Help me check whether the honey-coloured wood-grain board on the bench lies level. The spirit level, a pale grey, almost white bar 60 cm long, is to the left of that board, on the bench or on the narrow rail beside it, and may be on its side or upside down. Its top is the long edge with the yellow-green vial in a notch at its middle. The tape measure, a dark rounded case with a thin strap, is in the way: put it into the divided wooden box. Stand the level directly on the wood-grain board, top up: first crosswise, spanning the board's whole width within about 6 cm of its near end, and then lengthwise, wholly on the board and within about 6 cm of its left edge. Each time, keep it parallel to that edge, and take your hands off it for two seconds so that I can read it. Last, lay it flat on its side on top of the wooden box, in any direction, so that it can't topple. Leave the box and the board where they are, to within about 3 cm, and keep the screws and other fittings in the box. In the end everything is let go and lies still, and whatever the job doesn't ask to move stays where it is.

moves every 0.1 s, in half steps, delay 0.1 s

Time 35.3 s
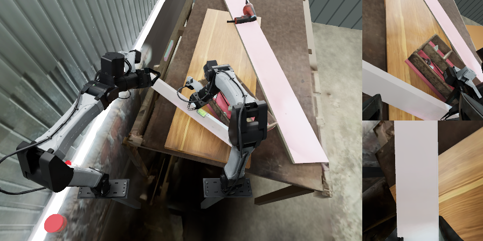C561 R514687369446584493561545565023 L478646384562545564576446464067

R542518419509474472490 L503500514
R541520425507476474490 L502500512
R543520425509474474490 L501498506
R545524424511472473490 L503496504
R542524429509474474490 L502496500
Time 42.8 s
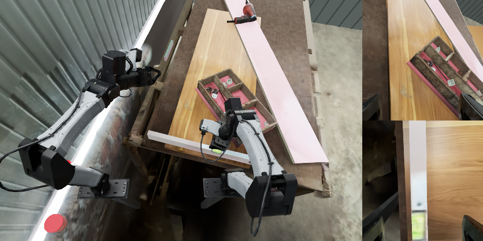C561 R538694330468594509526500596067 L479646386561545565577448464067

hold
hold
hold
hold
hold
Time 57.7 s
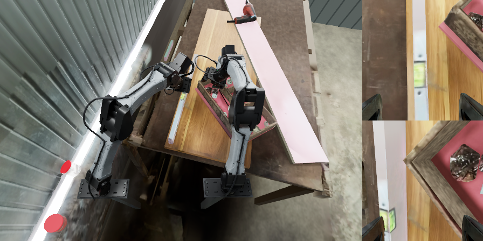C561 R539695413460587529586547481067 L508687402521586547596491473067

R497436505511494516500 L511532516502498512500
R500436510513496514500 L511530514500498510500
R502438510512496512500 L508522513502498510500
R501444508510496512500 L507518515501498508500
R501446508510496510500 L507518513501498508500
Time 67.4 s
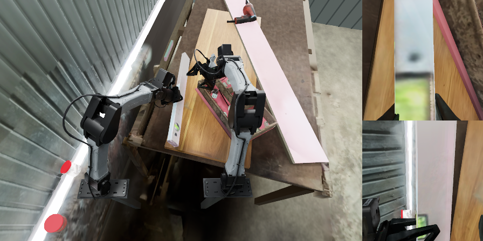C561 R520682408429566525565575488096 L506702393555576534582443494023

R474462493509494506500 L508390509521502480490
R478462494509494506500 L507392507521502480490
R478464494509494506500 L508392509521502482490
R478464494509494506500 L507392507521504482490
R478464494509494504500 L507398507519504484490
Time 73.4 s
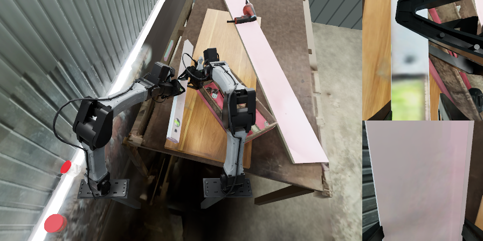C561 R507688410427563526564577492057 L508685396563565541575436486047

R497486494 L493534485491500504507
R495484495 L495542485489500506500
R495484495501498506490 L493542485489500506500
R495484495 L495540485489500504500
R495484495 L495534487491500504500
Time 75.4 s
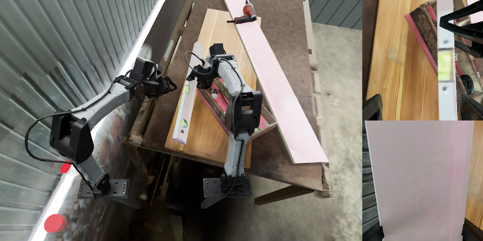C561 R519683405442577526576562483057 L495673386563566540575436488067

R614492511509520449490
R605500509506516454490
R606498511504508457490
R607492506502502457490
R611488507502496457490
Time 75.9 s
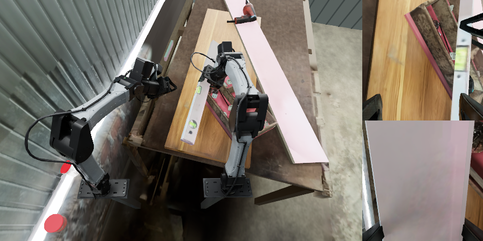C561 R536684404464588530587544476057 L495674386563566540575436487067

R616492513502492455490
R618504508496486456490
R613518507492484457490
R613534507486482458490
R615544503482480457490
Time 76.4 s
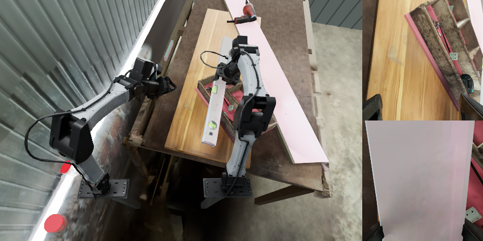C561 R554678402479594528594527480057 L495673386563566540575436487067

R612544501480480459490
R610554502482480461490
R608566500482480461490
R601572497481482463490
R577588498482486469490
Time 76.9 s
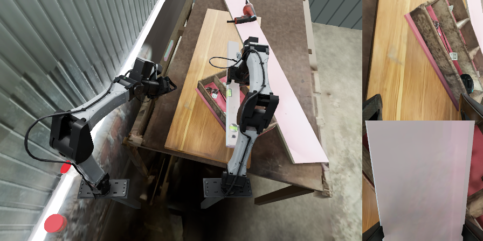C561 R570683401491598520599511489057 L495673386563566540575436487067

R552600496483492477490
R535602489482494481490
R527592483481498485490
R528574487485498485490
R528562489487500484490
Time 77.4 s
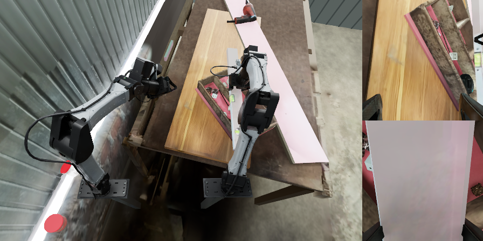C561 R575694402495598519600506493057 L495673386563566540575436487067

R528558487485500485490
R528550487485500485490
R526548489487500486490
R524552489487500486490
R524554485486500488490
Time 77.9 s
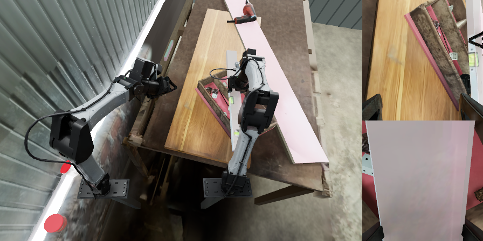C561 R575699402496598519600506494057 L495673386563566540575436487067

R524554485486502488490
R522550488488502488490
R522544488488502488490
R522538486486502488490
R522534488488502488490
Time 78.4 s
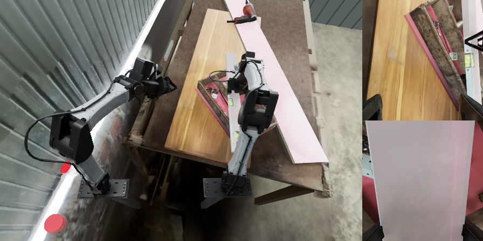C561 R575702402495598519600506494057 L495673386563566540575436487067

R522534490488502488490
R522534488488502488490
R522534490488500488490
R519530490488500492490
R515524491491500494490
R509512496495500495490
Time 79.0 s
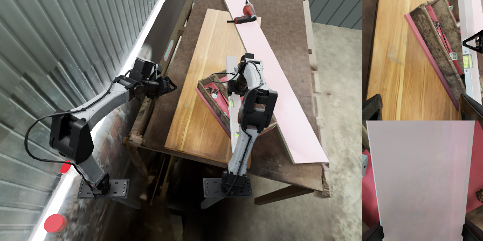C561 R576706401499599514600502493057 L495673386563566540575436487067

R506500501
R504496501
R504496501
R504496501
R504496501
R504496501
R504496501
R504496501
R502496502
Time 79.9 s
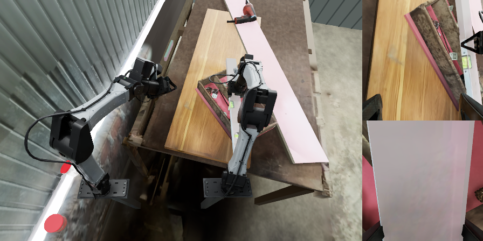C561 R577707400500599513600501493057 L495673386563566540575436487067

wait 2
R498498502
R498498502
R498498502
R496498503
R496498503
R494498503
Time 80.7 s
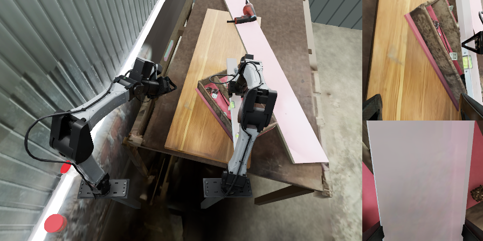C561 R578707400501599512600500493057 L495673386563566540575436487067

R494498503503500504532
R496498503502498502532
R496500501502498502526
R498504498
R497504496
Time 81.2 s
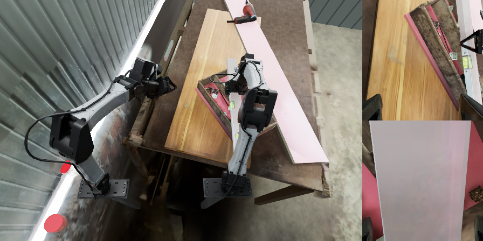C561 R578706401501599513600500492088 L495673386563566540575436487067

R497504494
R495486495
R497466493
R497434494
R499402506
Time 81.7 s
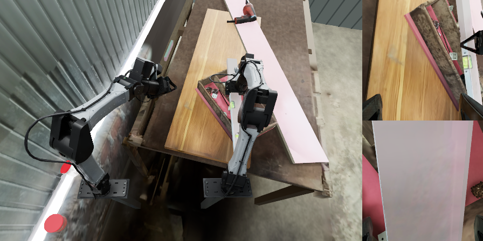C561 R577704399500599511600500493088 L495673386563566540575436487067

R503380514508500499500
R502374512506500499500
R503422514
R503484514
R501530506492500501500
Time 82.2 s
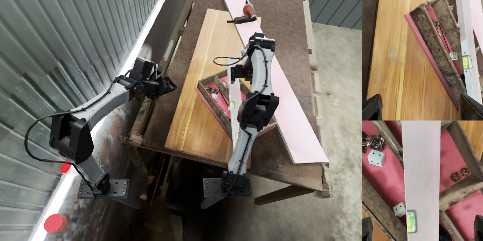C561 R578678401502598518600500493088 L495673386563566540575436487067

R498538500488500502500
R500530500490500502500
R500526500492498501500
R498520502
R500508500
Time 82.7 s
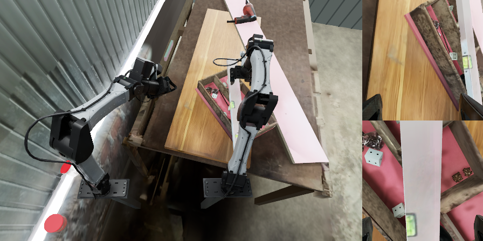C561 R578682401501599514600500493088 L495673386563566540575436487067

hold
hold
hold
hold
hold
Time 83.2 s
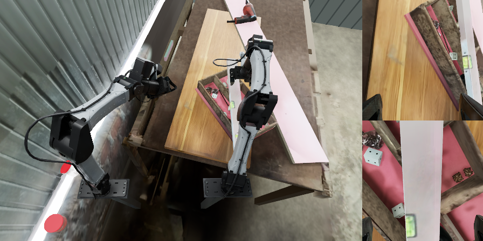C561 R578682401501599514600500493088 L495673386563566540575436487067

hold
hold
hold
hold
hold
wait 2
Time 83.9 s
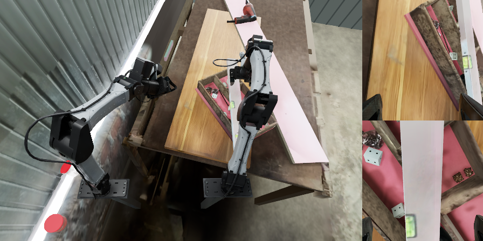C561 R578683401501599513600500493088 L495673386563566540575436487067

done
